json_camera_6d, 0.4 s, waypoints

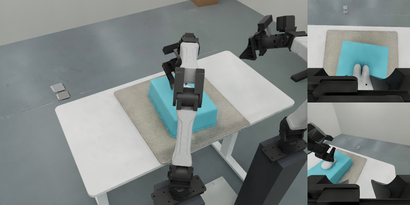R 408 -218 1254, -73 -6 68, 59 -55 59, 74. L 115 -78 1263, -23 39 89, 87 -33 37, 74. Camera 960, 0 -72 -69
{"right": {"position": [0.408, -0.218, 1.254], "rotation": [-0.337, -0.834, -0.437, 0.589, -0.548, 0.594], "gripper": 0.074}, "left": {"position": [0.115, -0.078, 1.263], "rotation": [-0.441, -0.859, 0.260, 0.866, -0.331, 0.374], "gripper": 0.074}}

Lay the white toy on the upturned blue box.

{"right": {"position": [0.409, -0.218, 1.254], "rotation": [-0.339, -0.837, -0.430, 0.593, -0.545, 0.592], "gripper": 0.074}, "left": {"position": [0.117, -0.107, 1.172], "rotation": [-0.397, -0.915, 0.076, 0.863, -0.343, 0.370], "gripper": 0.074}}
